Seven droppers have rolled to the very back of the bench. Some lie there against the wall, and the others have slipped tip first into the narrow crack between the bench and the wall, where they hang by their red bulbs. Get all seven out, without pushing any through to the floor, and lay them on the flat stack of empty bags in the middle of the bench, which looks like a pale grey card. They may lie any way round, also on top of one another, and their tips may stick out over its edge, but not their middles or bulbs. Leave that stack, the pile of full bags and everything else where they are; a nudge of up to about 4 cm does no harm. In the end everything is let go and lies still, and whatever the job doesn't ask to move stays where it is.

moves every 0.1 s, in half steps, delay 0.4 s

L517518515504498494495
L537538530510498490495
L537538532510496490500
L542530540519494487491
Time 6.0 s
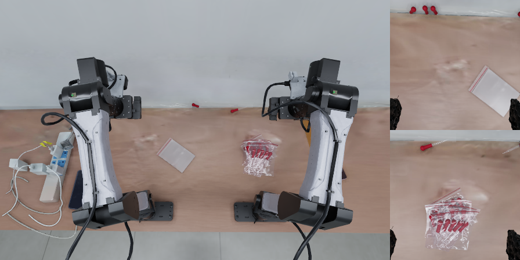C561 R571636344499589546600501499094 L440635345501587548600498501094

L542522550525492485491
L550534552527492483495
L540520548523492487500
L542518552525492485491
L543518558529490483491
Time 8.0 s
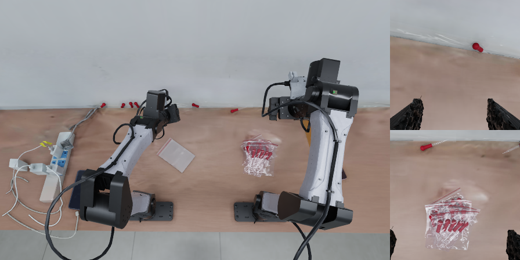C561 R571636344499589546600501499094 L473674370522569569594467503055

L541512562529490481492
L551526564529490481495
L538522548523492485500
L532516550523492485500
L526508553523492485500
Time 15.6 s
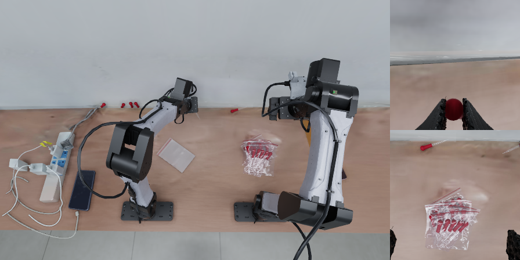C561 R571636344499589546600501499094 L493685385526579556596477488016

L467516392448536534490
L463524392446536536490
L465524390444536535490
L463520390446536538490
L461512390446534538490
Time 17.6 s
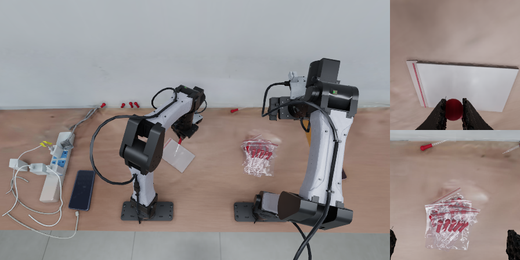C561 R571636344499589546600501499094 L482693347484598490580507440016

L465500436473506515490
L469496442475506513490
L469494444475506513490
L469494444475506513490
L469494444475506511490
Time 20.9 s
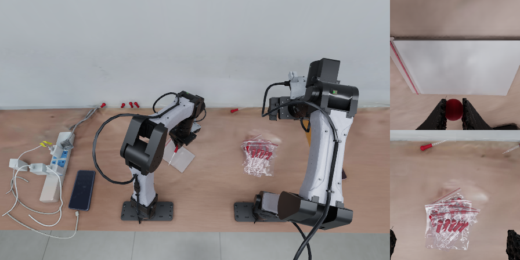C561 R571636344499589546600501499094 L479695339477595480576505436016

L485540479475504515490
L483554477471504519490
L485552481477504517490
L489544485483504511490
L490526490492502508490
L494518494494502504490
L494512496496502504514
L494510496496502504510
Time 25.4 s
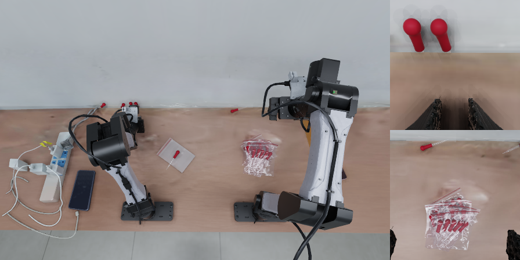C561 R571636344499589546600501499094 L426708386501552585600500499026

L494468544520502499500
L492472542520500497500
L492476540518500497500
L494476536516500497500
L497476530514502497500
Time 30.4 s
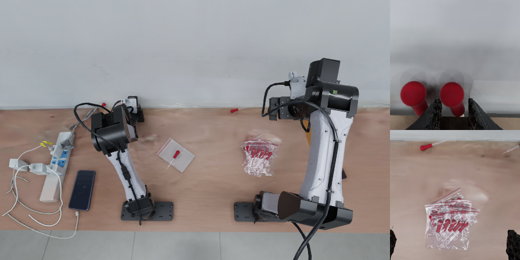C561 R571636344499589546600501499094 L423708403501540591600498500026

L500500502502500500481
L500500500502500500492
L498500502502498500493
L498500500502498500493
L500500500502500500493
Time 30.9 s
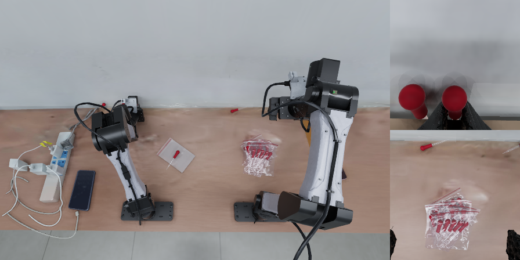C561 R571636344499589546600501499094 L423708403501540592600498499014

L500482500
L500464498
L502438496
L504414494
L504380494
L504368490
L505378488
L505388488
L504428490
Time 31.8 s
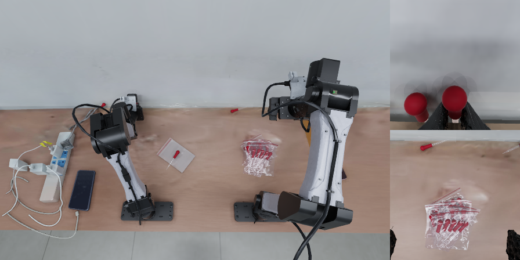C561 R571636344499589546600501499094 L423702403501540592600498499014

L502462490
L502484490
L500486492
L500478496
L498474496
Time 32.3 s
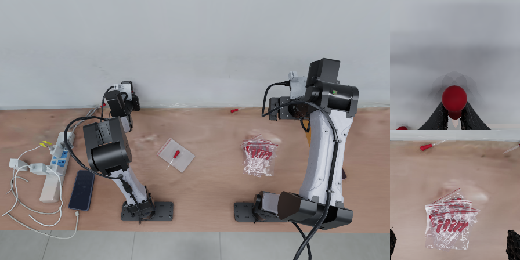C561 R571636344499589546600501499094 L424682403502538593600499499014

L498472498
L498472498
L498472498504498502490
L498472498504498502490
L498470498506498504490
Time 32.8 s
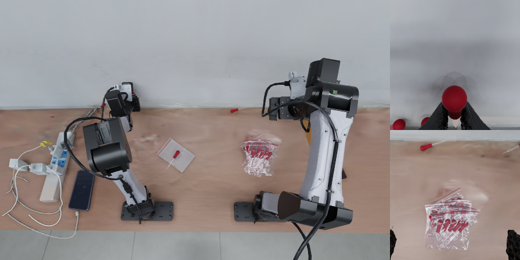C561 R571636344499589546600501499094 L425684402502541591600497499014

L498470500506498504490
L498470500506498504490
L496470498506498504490
L496470498506498504490
L494470498506498504490
L494470498506498504490
L494470498506498504490
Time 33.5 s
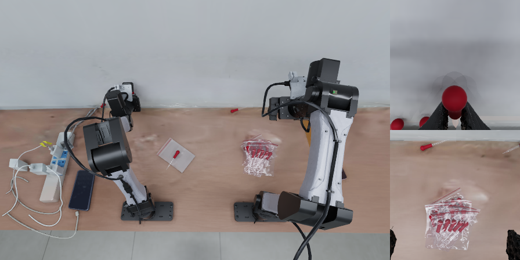C561 R571636344499589546600501499094 L425684402502542591600497499014

L494470498506498504490
L494470498506498504490
L496470498506498504490
L496474498504498502490
L496486500
L496498500
hold
L496498500
L496496500
L496496500
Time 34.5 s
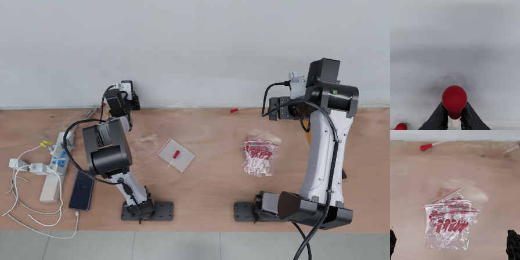C561 R571636344499589546600501499094 L425681401502539592600498499014

L505498488492502506490
L513500475482504509490
L526502459469510513490
L536504448461514518490
L539512440455518520490
L539524432449518520490
L537532428443518519490
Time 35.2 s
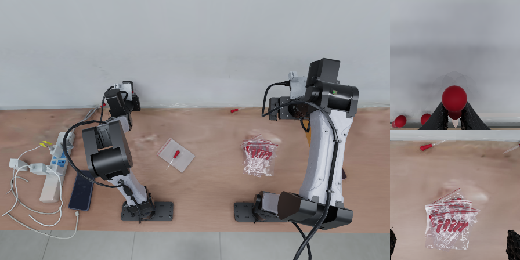C561 R571636344499589546600501499094 L426681399503544590600498498014

L538536424441518521490
L540534420441518521490
L538534414441518521490
L536530412441518521490
L532528411441518521490
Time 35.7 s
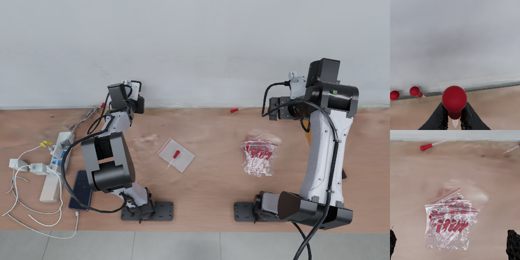C561 R571636344499589546600501499094 L434679391506564577599507487014

L532526411441518521490
L532526409441518521490
L530532405439516521490
L531538403435516523490
L529542403433516523490
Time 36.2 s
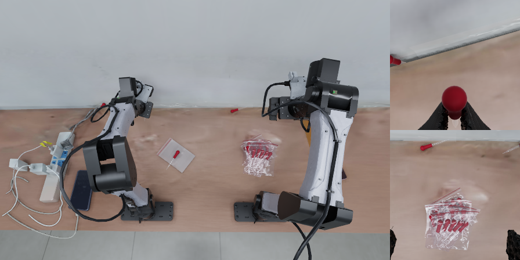C561 R571636344499589546600501499094 L443681379505584554595511472014

L527542403433518523490
L523538399433516523490
L523534399433516523490
L523532397433516525490
L525532395433514525490
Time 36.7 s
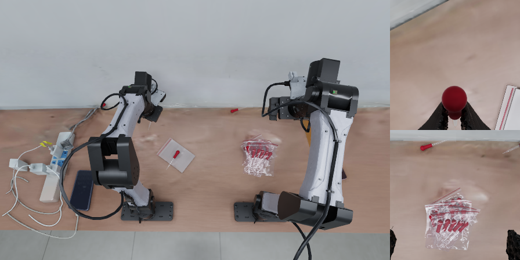C561 R571636344499589546600501499094 L452681368500596529590513458014

L523538393439510523490
L517540399447506520490
L510540406455504518490
L500538420459500516490
L496540422461500516490
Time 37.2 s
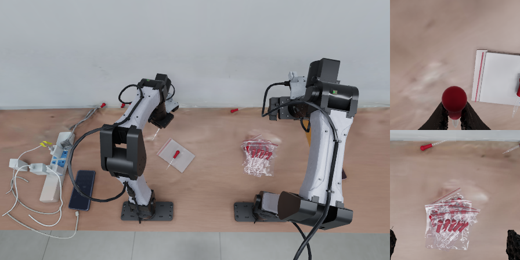C561 R571636344499589546600501499094 L461685357491600501583508444014

L493538428465500516490
L493538428465500514490
L491534434467500514490
L489532437469500515490
L489530439469500515490
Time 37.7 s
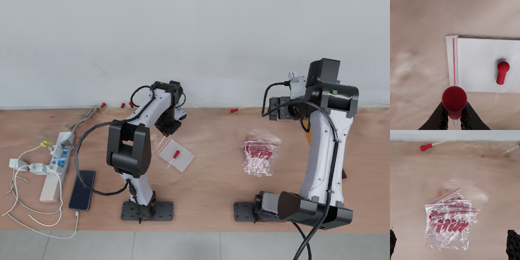C561 R571636344499589546600501499094 L467689349487599490580504440014

L491530440469500513490
L491530442471500513490
L487528443471498513490
L486526447473498513490
L484522453475498511490
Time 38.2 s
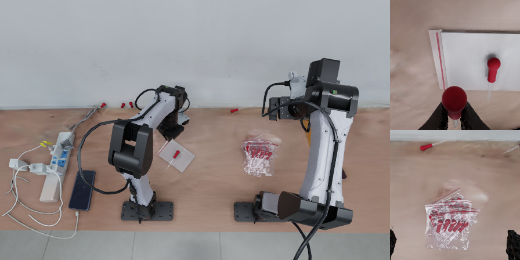C561 R571636344499589546600501499094 L469691345485598486579503439014

L484522453475500511490
L482520455475500511490
L484520455475500511490
L484520457475500511490
L484520457475500511490
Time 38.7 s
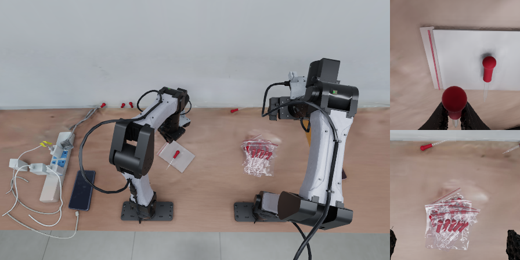C561 R571636344499589546600501499094 L469692343484598484579503439014

L484520457475500511490
L484520457475500511490
L484520457475500511490
L484516457478500509490
L486506465484500507490
L491498480490500506490
L493496488494500504490
L495496488494500504490
L494496490
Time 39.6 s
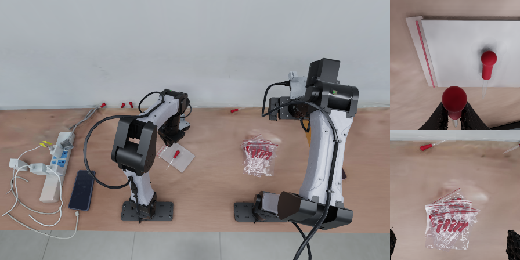C561 R571636344499589546600501499094 L468695340482596477579501439013

L494496490
L494496490
L494496492
L494496492
L494496492
L494496492
L494496492
L496498494
L496498496
hold
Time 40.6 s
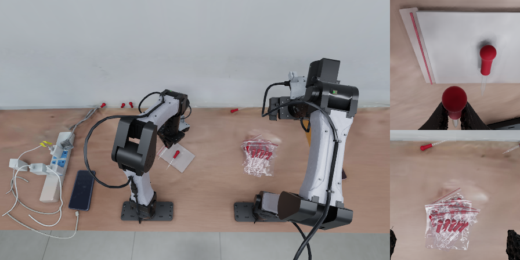C561 R571636344499589546600501499094 L468695339481595475579500439013

hold
hold
L498516502498498504490
L498536504496496506490
L498554504494496506490
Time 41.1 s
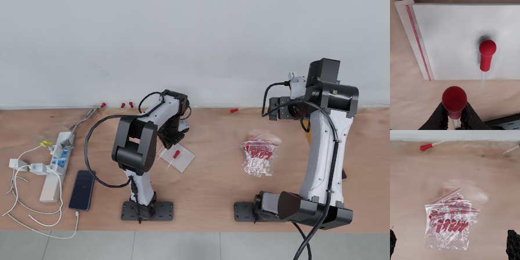C561 R571636344499589546600501499094 L467695338480594474579500439013

L500562506494496506490
L502558510
L503550514
L503532514508498498490
L505520516508500498490
L503514514508500498514
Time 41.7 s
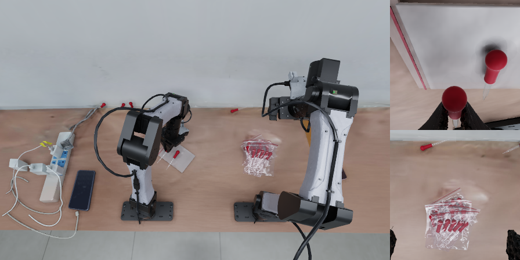C561 R571636344499589546600501499094 L466702336476591466580499440013

L503512512506500498507
L504510510506500498505
L504510510
L504510508
L504510508
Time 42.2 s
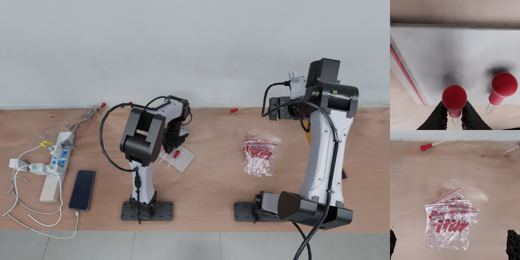C561 R571636344499589546600501499094 L467706337476591466580499441019

L504510508
L504482508514496495500
L504454510524492491500
L499422516539488486500
L497396526551484482500
L482412537553482480500
L468438545551480480500
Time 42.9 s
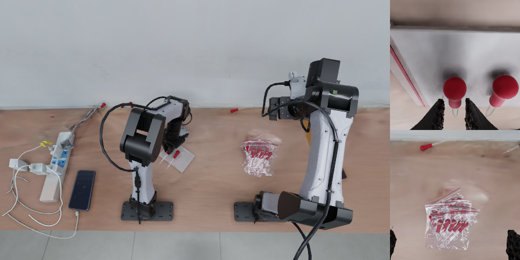C561 R571636344499589546600501499094 L466706337476591467581500441021

L451472558549480480500
L449488574553484480500
L448490590559486479500
L449486600563490479500
L451480608567492477500
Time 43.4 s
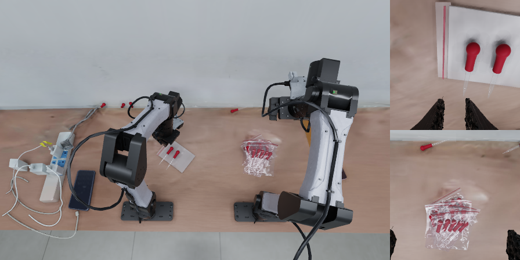C561 R571636344499589546600501499094 L463691340486599491586508450021

L453476612569494477500
L453474614571494477505
L452468618573496479505
L452462620577496482500
L450454624579496482500
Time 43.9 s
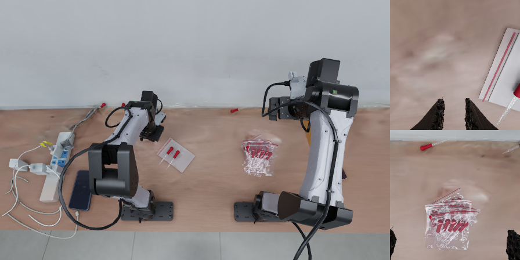C561 R571636344499589546600501499094 L449693349493599513594511467021

L448448624581494484500
L444442628583494486500
L442444625581494486500
L440448623579494486500
L438448621579492486505
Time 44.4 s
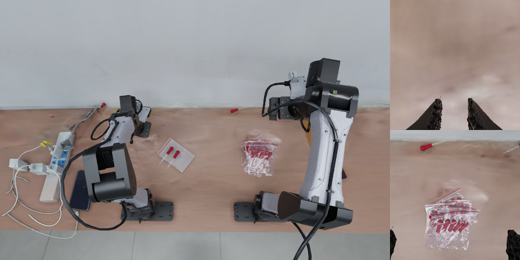C561 R571636344499589546600501499094 L437696361500592540598508482025

L436442619581490488505
L446446618574492491500
L457450610566496495500
L467452599558498499500
L474446581550500500500
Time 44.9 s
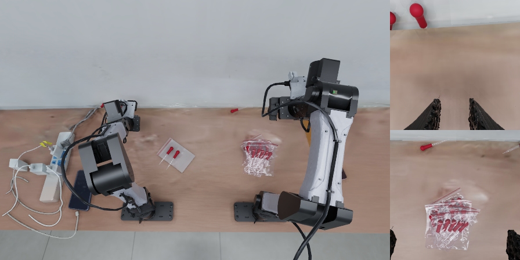C561 R571636344499589546600501499094 L425698376502575566600502494028

L477440573546502504500
L479438567542502506500
L481442565538504506500
L483442561536504506500
L485440561534504508500
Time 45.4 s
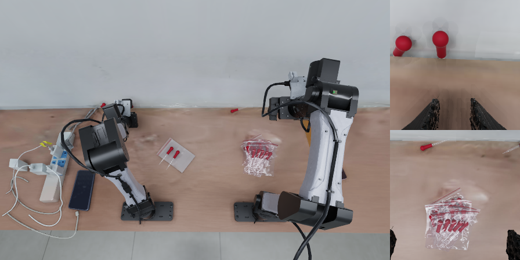C561 R571636344499589546600501499094 L420704387502563578600496501029

L487440557534506508500
L487440557532504507500
L485444555532504507500
L488440551532504507500
L488438547530504507500
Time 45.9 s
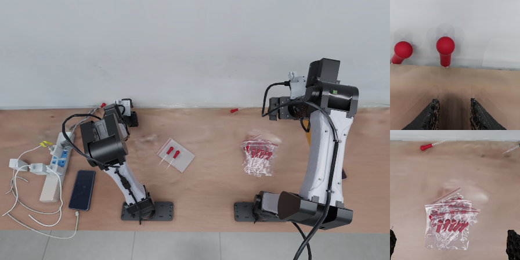C561 R571636344499589546600501499094 L419707391501560580600496502029

L488434545530504507500
L488434545530504507500
L488436543530504507500
L488436543528504507500
L490436544528504507500
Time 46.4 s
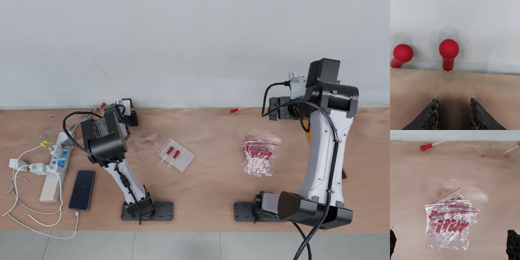C561 R571636344499589546600501499094 L418708392501559581600496502029

L490436542528504507500
L490438542528506507500
L490438540528506507500
L490438540528504507500
L490438540528504507500
L490438540528506507500
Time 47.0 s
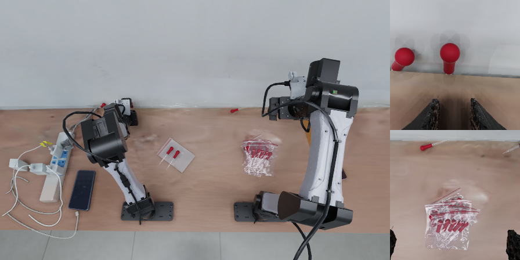C561 R571636344499589546600501499094 L418708393501558581600496502029

L490438540528506507500
L490438540528504507500
L490438540528506507500
L490438540528506507500
L490438540528506507500
L490438540528506507500
L490438540528506507500
L492442538526504507500
L495454530522504507500
L497468520516502505500
L495476514512502505500
L495480512510502504500
L496480510510500504500
L495480512510500504500
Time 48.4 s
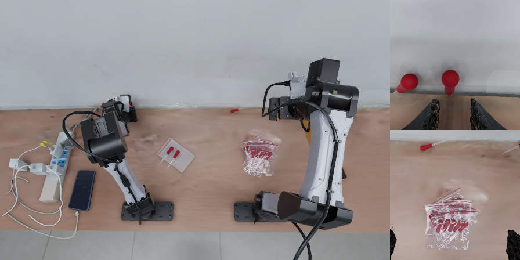C561 R571636344499589546600501499094 L417703396501552585600497500029

L495482512510500504500
L496482510508500504500
L496482510508500504500
L493486514508500504500
L491488520508500504500
L491490522508500504500
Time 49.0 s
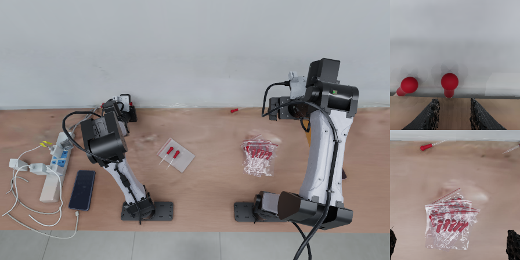C561 R571636344499589546600501499094 L417702397502551586600497500029

L491488518508500504500
L493486512508500504500
L494484510508500504500
L496484510508500504500
L496484510508500504500
L496484510508500504500
L494484510508500504500
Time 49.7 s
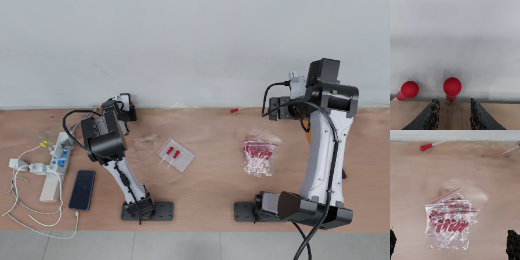C561 R571636344499589546600501499094 L417703398502551586600497500029

L494484510508500504500
L494486510508500504500
L496486510508500502500
L496488508506500502500
L496488508506500502500
L498488508506500502500
L498488508506500502500
L498488508506500502500
L496488506506500502500
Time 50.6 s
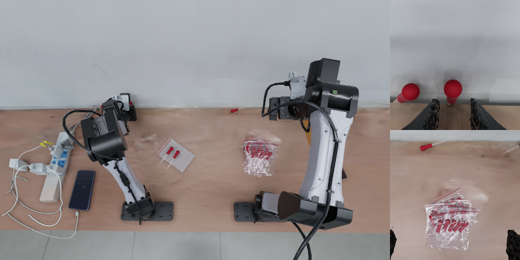C561 R571636344499589546600501499094 L417703399501550586600497500029

L496488508506500502500
L496490506
L498490506
L498492504
L498492504
L498492504
L498492504
L498492504
L500492504
L500494504
L500496504
L500496502
hold
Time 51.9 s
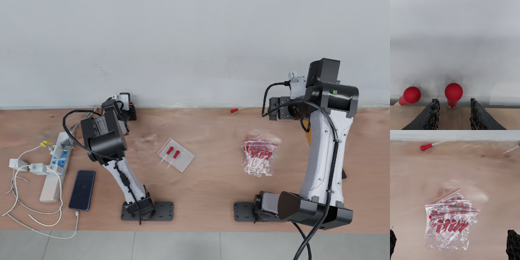C561 R571636344499589546600501499094 L416702399501549587600498500029

hold
L498498508
L497500516
L497502520
L499506518
L503508512
L506508510
L506506506
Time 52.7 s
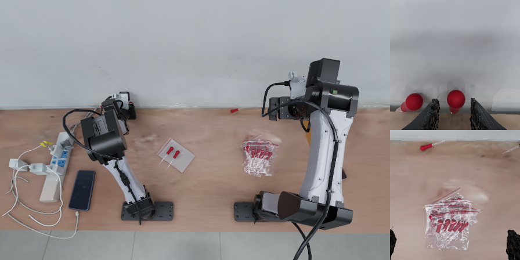C561 R571636344499589546600501499094 L416701401501548588600499500029

L504506504
L502504502
L502502502
hold
hold
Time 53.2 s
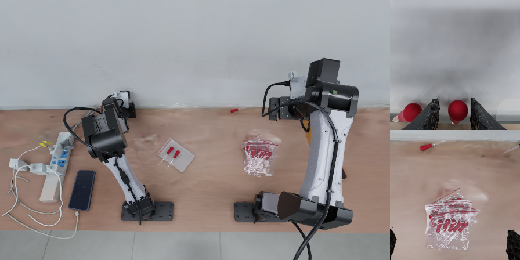C561 R571636344499589546600501499094 L416702403501548588600499499029

L502502502500498500479
L502502502500498500479
L502502502500498500490
L500502502500498500494
L500502502500498500494
L500502502500498500494
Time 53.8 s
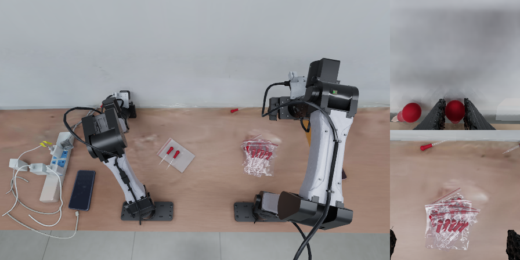C561 R571636344499589546600501499094 L416702403501548588600499499017

L500470500
L500436498
L500392494
L500348490
L509340478494502504490
L520356467484504505490
L538418448467510510490
L553478430453514514490
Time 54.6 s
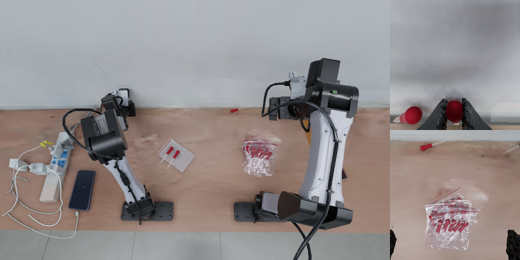C561 R571636344499589546600501499094 L416696403502549587600498499015

L562528417441516515490
L558546409435516517490
L552538406437516519490
L550520406441518521490
L549512404443518523490
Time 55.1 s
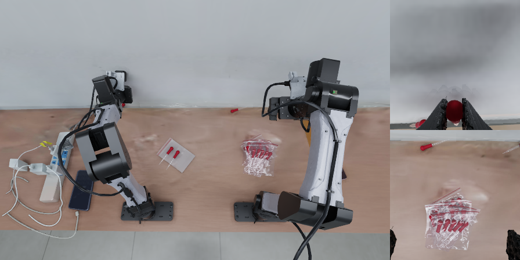C561 R571636344499589546600501499094 L422673400504554584600502493015

L549510402443520523490
L547514398443520523490
L545514396441518523490
L543518394439518523490
L543522394437518523490
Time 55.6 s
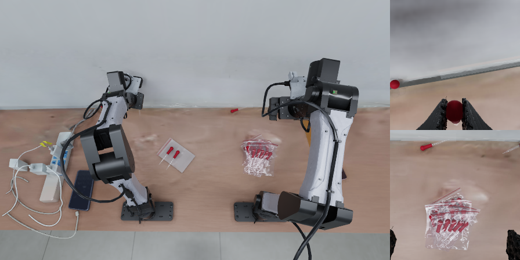C561 R571636344499589546600501499094 L434680390507579560598507480015

L539532392435518523490
L537540388431518523490
L535536384431518523490
L533526385433518525490
L533522383433516525490
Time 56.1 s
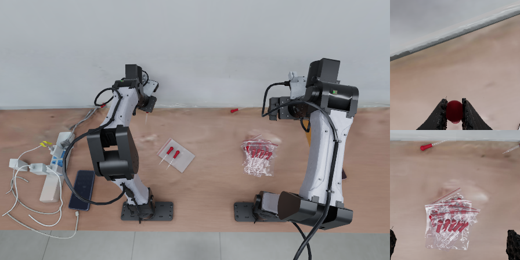C561 R571636344499589546600501499094 L447679380504593537593510465015

L534522381433516525490
L529528383439510523490
L521528387447508522490
L513522398455504520490
L498516410461502518490
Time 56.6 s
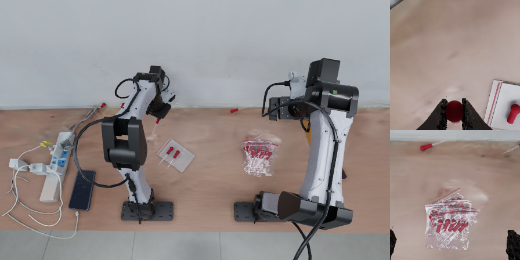C561 R571636344499589546600501499094 L459685369497600508586507450015

L492520414463500516490
L488520415465498516490
L488520417467500516490
L488518421467500514490
L485516425469500515490
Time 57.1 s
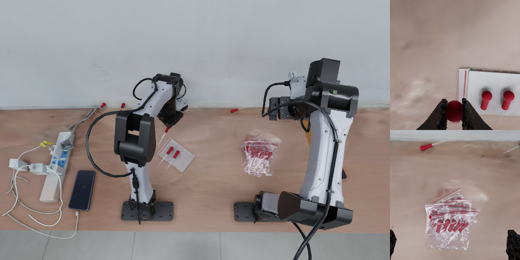C561 R571636344499589546600501499094 L469690361491599493582503443015

L483514427469500515490
L483514427469500515490
L483514429469500515490
L481512431471500515490
L477508433473500513490
